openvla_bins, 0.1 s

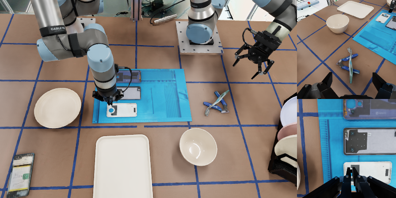R -170 15 855, -6 47 88, 100 -1 8, 7. L 404 -111 831, -49 76 43, -68 -64 35, 88. Camera 814, 7 -48 -88

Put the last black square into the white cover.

128 128 128 128 128 128 0 128 128 128 128 128 128 255
